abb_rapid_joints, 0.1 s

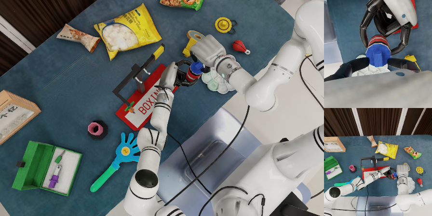R joints 71 -81 34 -124 22 103 -68, 395 -164 175, -2 18 -98, 99 -16 -5, 31, tips 1 99 120, -13 127 147, -18 69 92, -34 75 80, -51 77 69. L joints -76 -110 -12 -49 86 30 -66, 393 -148 119, -52 -83 -20, 86 -50 -12, 50, tips 0 93 125, 16 137 147, 20 69 88, 37 74 78, 53 77 69. Camera 256 158 1052, 13 -14 -98, -69 -73 1
T_ROB_R: MoveAbsJ [70.5,-81.1,33.6,-123.6,22.2,102.8,-68.2], vmax, fine, tool0;
T_ROB_R: g_MoveTo 31.4;
T_ROB_R: Set_thumb [1.1,99.0,120.1];
T_ROB_R: Set_index [-12.7,127.3,147.1];
T_ROB_R: Set_middle [-17.9,69.4,92.4];
T_ROB_R: Set_ring [-34.3,74.7,80.4];
T_ROB_R: Set_little [-50.5,76.9,69.1];
T_ROB_L: MoveAbsJ [-76.1,-110.2,-12.1,-49.5,86.0,29.9,-66.0], vmax, fine, tool0;
T_ROB_L: g_MoveTo 49.9;
T_ROB_L: Set_thumb [-0.2,92.5,124.6];
T_ROB_L: Set_index [16.3,136.9,147.3];
T_ROB_L: Set_middle [20.5,68.7,87.6];
T_ROB_L: Set_ring [37.1,74.0,77.9];
T_ROB_L: Set_little [53.1,77.5,69.2];

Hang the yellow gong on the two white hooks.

T_ROB_R: MoveAbsJ [69.5,-78.6,33.1,-126.0,20.9,104.4,-67.8], vmax, fine, tool0;
T_ROB_R: g_MoveTo 38.3;
T_ROB_R: Set_thumb [1.2,99.5,119.4];
T_ROB_R: Set_index [-12.7,126.9,147.0];
T_ROB_L: g_MoveTo 0.0;
T_ROB_L: Set_thumb [-0.2,92.1,125.1];
T_ROB_L: Set_index [16.3,136.7,147.3];
